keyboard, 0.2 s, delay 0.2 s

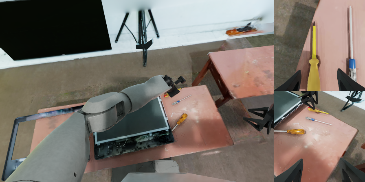R 548 645 212, -58 59 56, 69 0 72, 55. L 253 838 450, 45 87 20, 45 -2 -89, 54. Base. Camera 898, 0 88 47, 100 0 0

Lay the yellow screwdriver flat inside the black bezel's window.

L> a1
